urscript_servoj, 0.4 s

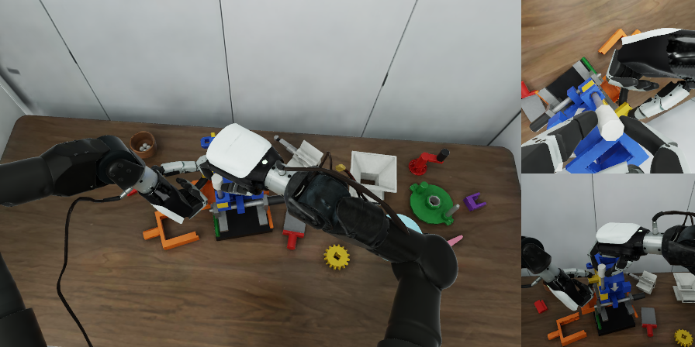R joints -69 -31 40 -18 -22 15 46, 426 52 291, 11 26 -96, 35 89 28, 19, tips -1 136 179, -6 173 175, -16 123 108, -30 128 112, -51 130 118. L joints -100 49 -113 1 145 8 42, 492 96 192, 77 -62 -14, -15 3 -99, 24, tips 46 140 167, 44 181 163, 39 129 100, 54 131 101, 76 130 103. Camera 102 -56 1005, 44 4 -90, 8 -100 0
servoj([-1.2079, -0.5339, 0.7051, -0.3093, -0.3888, 0.2695, 0.8089]) # right
rq_move(205) # right
set_thumb([-0.001, 0.136, 0.179]) # right
set_index([-0.006, 0.173, 0.175]) # right
set_middle([-0.016, 0.123, 0.108]) # right
set_ring([-0.030, 0.128, 0.112]) # right
set_little([-0.051, 0.130, 0.118]) # right
servoj([-1.7492, 0.8607, -1.9701, 0.0190, 2.5304, 0.1404, 0.7412]) # left
rq_move(194) # left
set_thumb([0.046, 0.140, 0.167]) # left
set_index([0.044, 0.181, 0.163]) # left
set_middle([0.039, 0.129, 0.100]) # left
set_ring([0.054, 0.131, 0.101]) # left
set_little([0.076, 0.130, 0.103]) # left

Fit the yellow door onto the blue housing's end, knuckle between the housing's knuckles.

servoj([-1.1630, -0.5136, 0.6877, -0.3082, -0.4292, 0.2421, 0.8231]) # right
rq_move(255) # right
set_thumb([-0.002, 0.136, 0.179]) # right
set_index([-0.006, 0.172, 0.175]) # right
servoj([-1.7499, 0.8518, -1.9659, 0.0169, 2.5267, 0.1300, 0.7319]) # left
rq_move(255) # left
set_thumb([0.046, 0.139, 0.167]) # left
set_index([0.043, 0.181, 0.163]) # left
